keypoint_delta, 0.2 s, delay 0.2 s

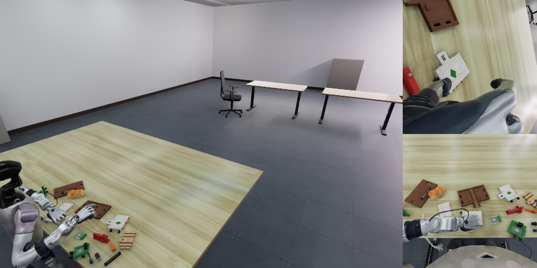R -604 893 936, 16 62 77, 54 -71 46, 46, tips -1 66 137, 1 126 134, -11 81 86, -26 81 86, -39 85 77. L -883 1066 1008, 1 100 3, 86 1 -52, 49, tips -1 67 136, -2 131 135, 12 82 88, 27 82 88, 40 86 79. Camera 1109, 0 41 91, 100 0 0

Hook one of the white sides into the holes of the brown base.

R500500500502497502498503498t500500500i500500500 L497500498503500491496501497t500500500i500500500
